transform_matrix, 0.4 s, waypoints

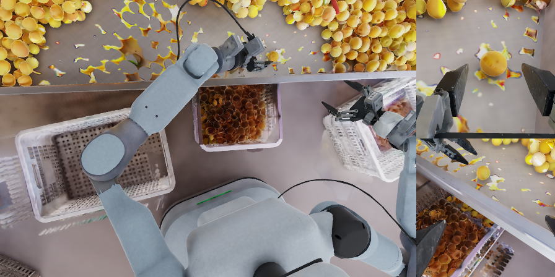R 304 -447 531, 75 30 -59, 39 -92 3, 101. L 493 -314 451, -5 -87 -49, -98 -5 20, 56. Camera 348 91 1318, -6 -13 -99, -34 -93 15
right matrix: 0.532 0.392 0.751 0.304 0.250 -0.920 0.303 -0.447 0.809 0.027 -0.587 0.531; gripper: 0.101
left matrix: 0.196 -0.979 -0.052 0.493 -0.489 -0.051 -0.871 -0.314 0.850 0.196 -0.489 0.451; gripper: 0.056

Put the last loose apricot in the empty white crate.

left matrix: 0.200 -0.978 -0.054 0.489 -0.487 -0.051 -0.872 -0.333 0.850 0.201 -0.486 0.429
